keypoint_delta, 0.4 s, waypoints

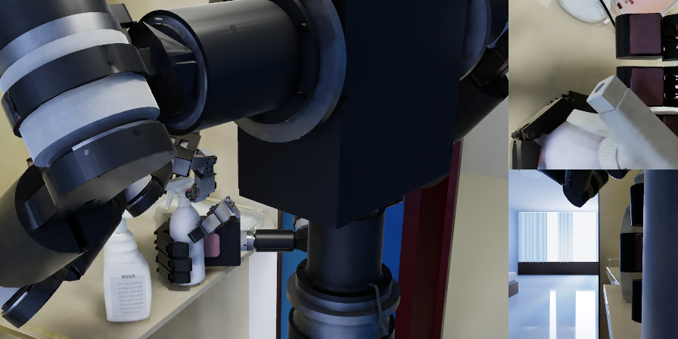R -151 644 1316, -55 -75 -37, -68 66 -34, 12, tips -25 94 155, -26 109 139, -35 128 114, -28 149 90. L -148 553 1381, 69 53 49, 62 -10 -78, 13, tips -17 -100 157, -19 -128 144, -38 -131 108, -40 -146 81. Base. Camera 757, 0 34 94, 100 0 0

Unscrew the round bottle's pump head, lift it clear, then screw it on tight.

R505502499501504490509499491t499500499i500500500m500500500r500500500 L500500502499500498506499492t500500500i500500500m499500500
